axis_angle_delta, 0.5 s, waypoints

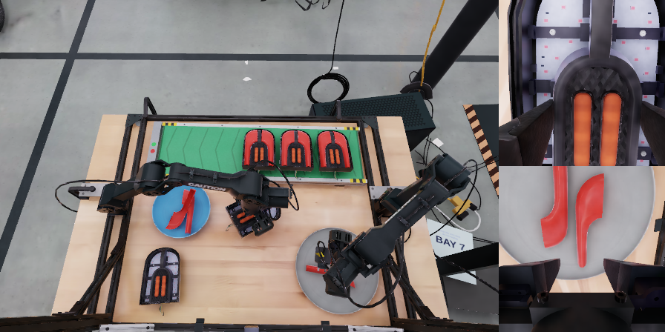R -199 -234 84, -5 18 -98, -98 18 9, 60. L -34 3 71, -1 -1 -100, -87 -50 1, 59. Camera -299 3 1034, 41 1 -91, 1 -100 0

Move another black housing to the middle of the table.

right position: 0.0 0.0 0.0; rotation: 0.02 -0.22 -0.97 0.1; gripper: 6.0
left position: 0.0 0.0 -1.6; rotation: -0.50 0.82 -0.29 0.2; gripper: 1.7
